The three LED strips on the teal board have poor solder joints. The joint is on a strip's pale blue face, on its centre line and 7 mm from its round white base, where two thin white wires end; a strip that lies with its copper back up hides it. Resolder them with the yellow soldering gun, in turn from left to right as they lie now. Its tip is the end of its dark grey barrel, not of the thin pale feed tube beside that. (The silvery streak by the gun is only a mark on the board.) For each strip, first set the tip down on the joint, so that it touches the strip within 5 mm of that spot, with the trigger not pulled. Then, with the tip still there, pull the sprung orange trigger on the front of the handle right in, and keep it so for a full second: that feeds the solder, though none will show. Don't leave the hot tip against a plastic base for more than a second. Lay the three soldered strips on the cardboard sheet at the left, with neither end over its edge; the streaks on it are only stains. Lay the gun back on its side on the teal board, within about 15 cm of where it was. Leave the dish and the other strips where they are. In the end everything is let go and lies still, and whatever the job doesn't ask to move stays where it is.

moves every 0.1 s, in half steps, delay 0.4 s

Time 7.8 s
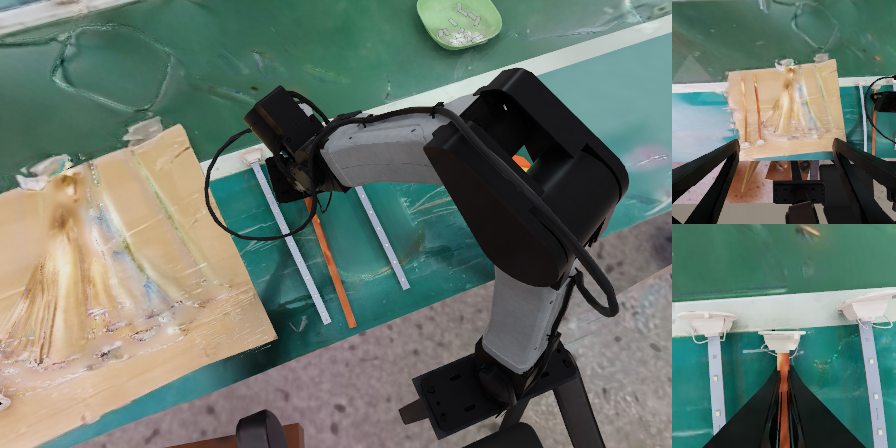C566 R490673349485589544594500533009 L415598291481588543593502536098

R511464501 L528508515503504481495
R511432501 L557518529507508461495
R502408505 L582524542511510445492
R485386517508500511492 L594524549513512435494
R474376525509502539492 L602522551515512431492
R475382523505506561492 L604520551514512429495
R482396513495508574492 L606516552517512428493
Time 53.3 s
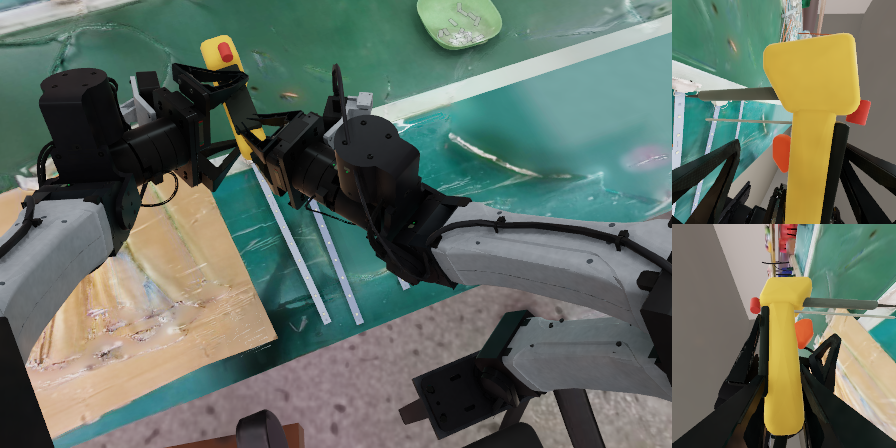C566 R476621335420515558511599489031 L475629347568531566514406530097

R496512500496498498490 L504476518506500501500
R496512500 L504478518506500501500
R496510500496498498490 L505478516506500501500
R496508500 L507482513
R496510500498498499490 L507482513
R496512500496498498490 L505482512
R496512498 L502486510
R499512497 L503490508
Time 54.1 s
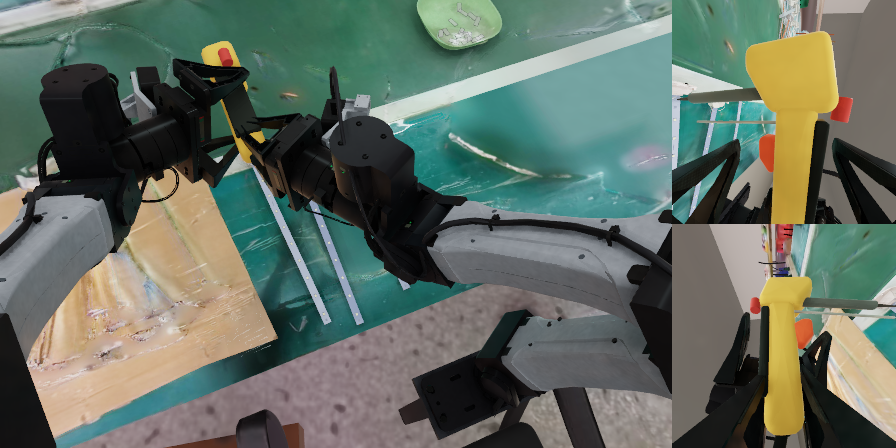C566 R476624335421518558513598488031 L475628348568530566514405529097

R499512497 L503490508
R499512497 L503490508
R499512497 L503492508
R499512497 L503492508
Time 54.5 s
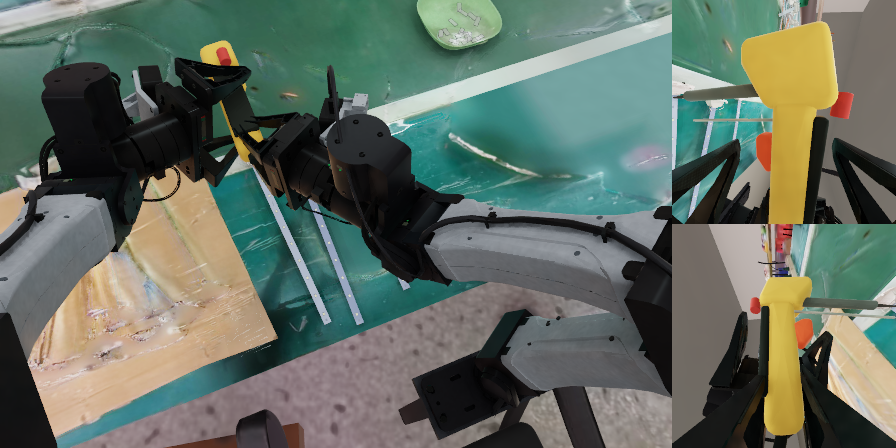C566 R475624336421518558513598488031 L476628348569530566514405528097

R499512497 L501492507
R499512497 L501492507
R499512497 L501492507
R501512498 L501492507
R501510498 L501492507
R501512498 L501492507
R501510498 L501492507
R501512498 L499492506
R501510498 L498494504
R501512498
